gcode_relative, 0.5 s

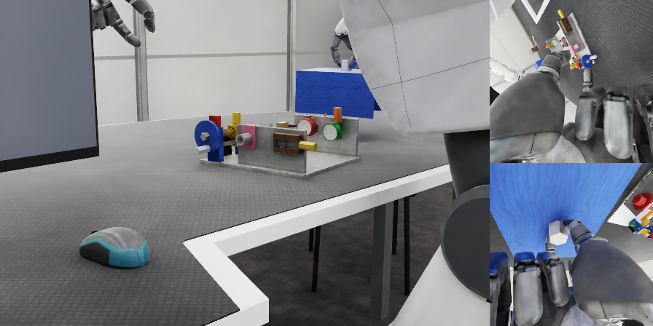R 494 -431 192, 2 0 -100, -95 31 -2, 25, tips -51 -80 195, -49 -113 196, -28 -79 94, -8 -80 88, 11 -86 81. L 412 305 264, -43 -50 -75, 87 0 -49, 33, tips -50 78 191, -49 121 192, -26 85 90, -5 87 85, 13 92 75. Camera -397 926 251, 67 -72 -20, -73 -68 0

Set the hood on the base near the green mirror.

T1 G91 G1 X-66.9 Y304.6 Z57.0 A-1.3 B-0.9 C60.7 S11.6
T2 G91 G1 X0.0 Y0.0 Z0.0 A0.0 B0.0 C0.0 S35.7
